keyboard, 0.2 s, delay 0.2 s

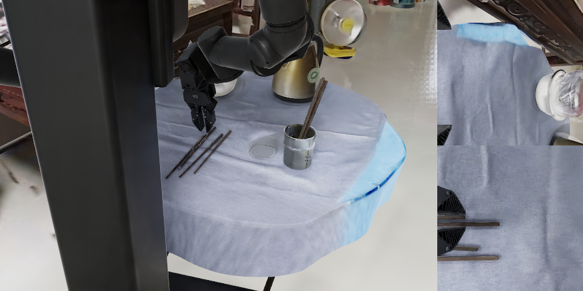R -35 692 1245, 10 96 24, 92 0 -39, 17. L -285 602 1217, 34 60 73, 90 3 -44, 108. Camera 729, 0 52 85, 100 0 0

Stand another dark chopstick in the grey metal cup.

R> d5 f5 w10
